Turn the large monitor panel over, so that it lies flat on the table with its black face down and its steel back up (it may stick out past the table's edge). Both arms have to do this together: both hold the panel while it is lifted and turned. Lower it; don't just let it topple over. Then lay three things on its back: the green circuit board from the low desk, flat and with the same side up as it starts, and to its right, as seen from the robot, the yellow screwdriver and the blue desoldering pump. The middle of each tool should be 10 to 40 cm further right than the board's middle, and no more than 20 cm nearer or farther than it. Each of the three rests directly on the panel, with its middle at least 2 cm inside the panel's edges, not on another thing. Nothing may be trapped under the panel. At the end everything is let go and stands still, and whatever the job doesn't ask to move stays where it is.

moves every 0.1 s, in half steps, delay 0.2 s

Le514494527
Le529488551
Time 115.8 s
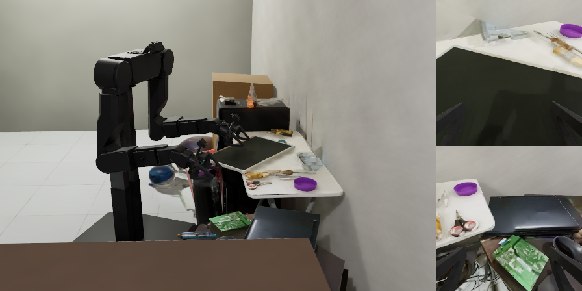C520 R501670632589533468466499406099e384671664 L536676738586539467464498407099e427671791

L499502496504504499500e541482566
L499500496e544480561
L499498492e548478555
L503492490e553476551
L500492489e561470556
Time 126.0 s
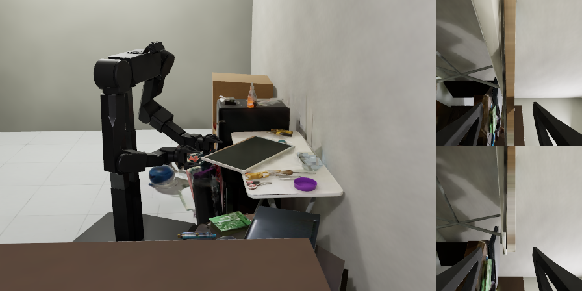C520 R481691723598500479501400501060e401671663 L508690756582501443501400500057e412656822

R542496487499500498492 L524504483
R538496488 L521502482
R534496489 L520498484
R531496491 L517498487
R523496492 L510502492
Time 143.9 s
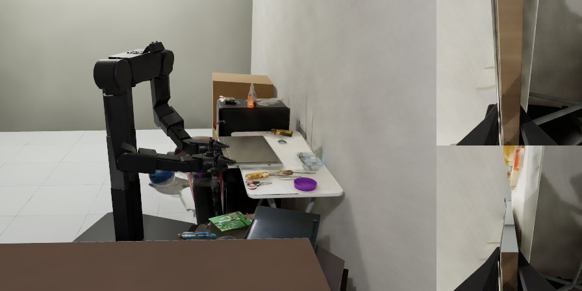C520 R522688699600501499499600498018e404672670 L515689752600502499498600498018e434661817

R503508486e513496478 L502502489
R502508482e512496474 L503502490
R503502484 L502500489
R498500484 L500498487
R498500482 L498498488
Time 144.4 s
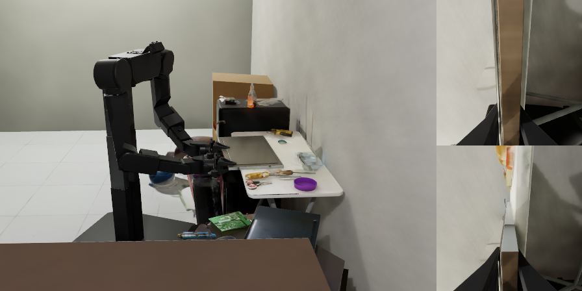C520 R522690700600501498499600500018e406672668 L516690752600501499499600500018e435661816

R498500482 L498498488
R498500482 L498498488
R496500484 L498498490
R496500489 L499498492
R497500491 L499498496
R497500492
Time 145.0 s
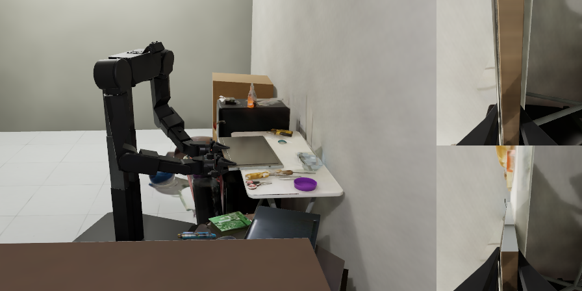C520 R522690699600500498500600500018e406672668 L516690751600500500500600500018e435662816

R498502494
R498502494
R498502494500500500528 L499498498502502499528
R498502494500500500528 L499498498502502499528
R499502496500500500524 L501496502500500500523
R499502509503500501505 L503496501500500500505
R500502513 L502496499
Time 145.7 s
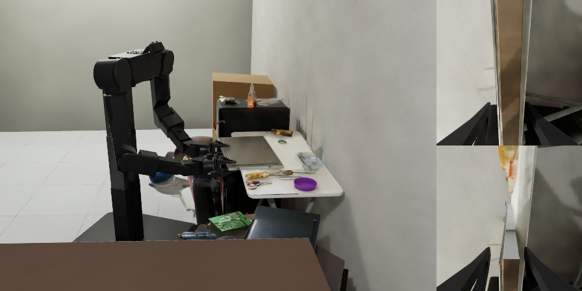C520 R522690696600499498501600498042e406671666 L516690751600500499500600500041e435662815

R500502511
R498504507
R481504507 L485498499
R464502507 L468498499
R438500506501498502500 L444498499
R420504502496496506500 L420506502
R436506494492496503500 L432512501
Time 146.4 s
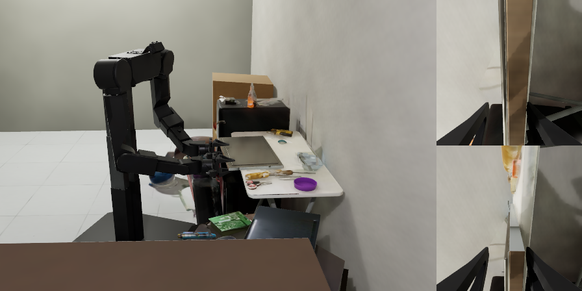C520 R519689697600499498501600500044e403672666 L514689751600498500502600500043e434661816

R465492492487490505500 L442508515
R485482493478484510500 L442500534
R490468489480486503500 L445506535
R499470485481486505500 L459510551
R509474490477482508500 L476500562
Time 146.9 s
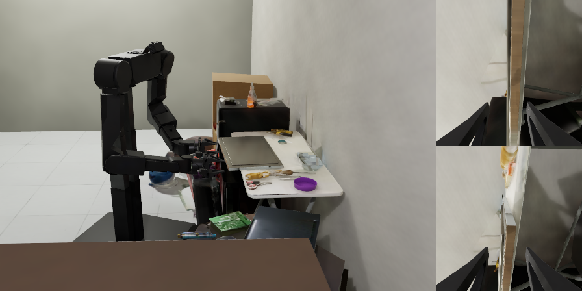C520 R509689696600507504493599490044e393671660 L501689755600499500501600499043e425659820

R512464485481486501500 L480504561
R513468483480486503500 L480508567
R510476488476484509500 L478506572
R512472485480486503500 L478508568
R515468484480486503500 L478510568
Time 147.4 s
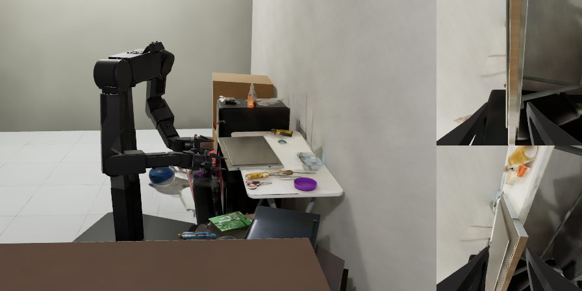C520 R510686693597519514486595473044e396669651 L496689767600499499501600498043e423652829

R514480486476484509500 L479508572
R512476487481486505500 L480514567506500504500
R515474482479486506500 L479514570508500504500
R513482484476484509500 L478512574
R515480484480486503500 L479514572506498504500
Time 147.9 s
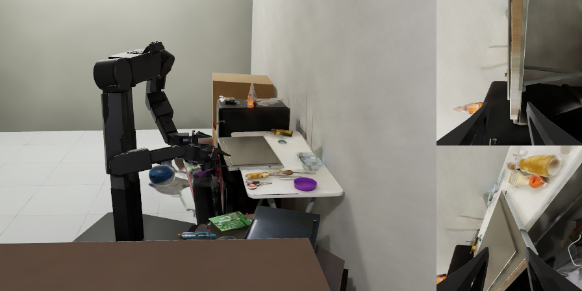C520 R514681690593529522483588456044e403665642 L493688782600498499502600498043e422644838

R516480481480486503500 L478514572507498506500
R513490483474484512500 L476510575
R514486480477488508500 L478510568506500504500
R522478479476486505500 L485512542508500504500
R520490480472480510500 L491508516
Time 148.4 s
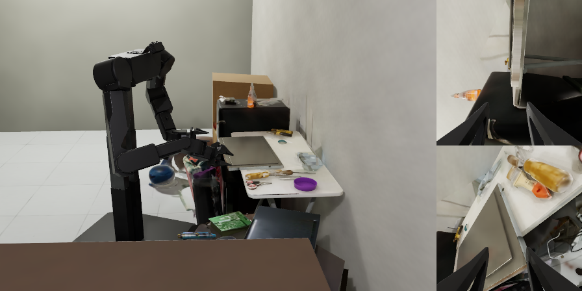C520 R518678687586542527482577439044e413659633 L489689797600499499501600497043e422637844

R528488471468480512500 L493506509
R531488463466482512500 L493506509
R530496466467482514500 L493506509
R529502464467482514500 L493506509
R530504461467484514496 L493506509
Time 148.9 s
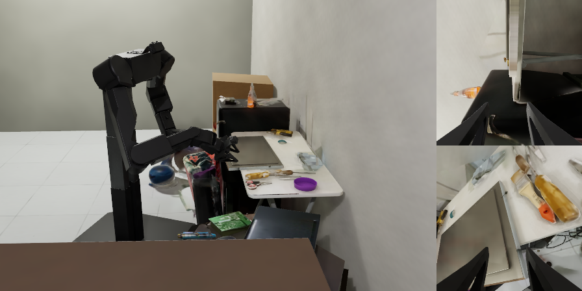C520 R524674685576557531487559421044e428647624 L489689800600499499501600499043e422635845

R533506456467484514500 L494504507
R533506458467484514500 L497502503
R536506453466484512500
R537508456467484514500
R536510459467484514500
